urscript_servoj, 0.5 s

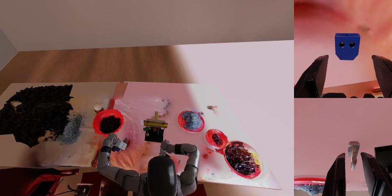R joints -77 -33 98 1 -39 22 63, 318 -79 19, 45 -18 -87, 36 93 -1, 20. L joints -43 72 -39 27 15 -25 -77, 260 304 48, 0 1 -100, -93 35 1, 57. Camera -116 58 1077, 65 3 -76, 6 -100 1
servoj([-1.3455, -0.5790, 1.7034, 0.0223, -0.6761, 0.3838, 1.1076]) # right
rq_move(192) # right
servoj([-0.7477, 1.2646, -0.6775, 0.4778, 0.2591, -0.4310, -1.3426]) # left
rq_move(77) # left

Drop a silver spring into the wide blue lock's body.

servoj([-1.4233, -0.6111, 1.6272, -0.2186, -0.6349, 0.4344, 1.2737]) # right
rq_move(188) # right
rq_move(75) # left
